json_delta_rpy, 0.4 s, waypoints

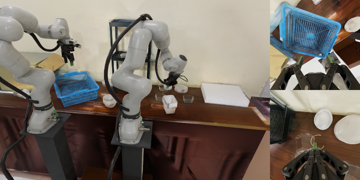R 506 -554 74, 32 25 -91, 23 -96 -18, 1. L 347 258 303, 0 0 -100, -57 -82 0, 90. Camera -874 -454 799, 86 12 -49, 14 -99 0

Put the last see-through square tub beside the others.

{"right": {"position": {"x": -88.2, "y": -71.7, "z": 1.9}, "rotation": {"roll": 1.5, "pitch": 1.1, "yaw": -12.3}, "grip": 0.00}, "left": {"position": {"x": 0.0, "y": -0.4, "z": 0.0}, "rotation": {"roll": 0.0, "pitch": 0.1, "yaw": 0.0}, "grip": 1.00}}
